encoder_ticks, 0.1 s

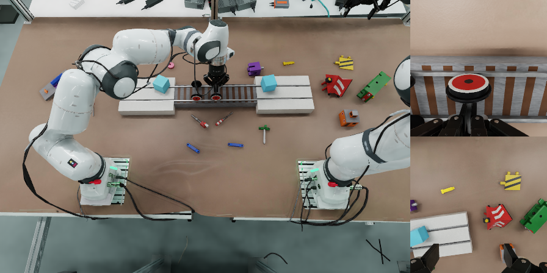R joints -2 -1 -2 -100 0 97 3, 549 -563 418, -5 1 -100, -13 -99 0, 88. L joints -35 47 -17 -79 0 115 -50, 425 -13 87, -25 0 -97, 2 -100 -1, 8. Camera -248 14 1157, 36 2 -93, 1 -100 -2
2028,2040,2021,914,2049,3153,2086,88,1646,2588,1860,1152,2052,3351,1474,8

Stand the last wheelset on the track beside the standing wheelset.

2028,2040,2021,914,2049,3153,2086,88,1644,2599,1859,1163,2053,3351,1476,0
